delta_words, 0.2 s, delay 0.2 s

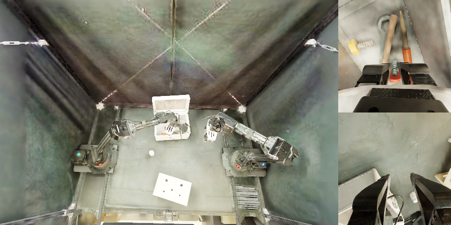R 239 956 286, -16 95 -28, -21 -31 -93, 32. L 13 1083 394, -4 100 -3, -34 -4 -94, 11. Camera 1137, 1 90 44, 100 -1 0

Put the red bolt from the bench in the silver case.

R right 0 tipaway 0 open 1 L left 2 down 3 near 2 tipaway 0 close 11
